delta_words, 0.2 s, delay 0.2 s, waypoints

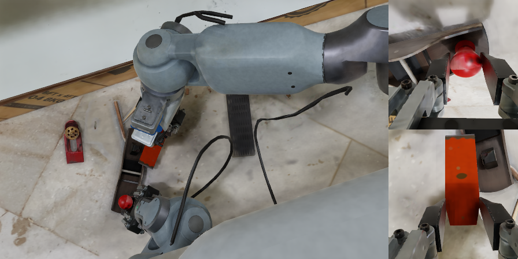R -72 1114 176, -9 97 -22, -92 0 39, 34. L -140 1157 30, -40 90 15, -42 -4 -91, 30. Camera 1191, 0 99 16, 100 0 0

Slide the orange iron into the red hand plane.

R left 3 up 1 away 1 tipaway 0 close 34 L left 2 up 3 near 1 cw 6 tipright 6 close 30
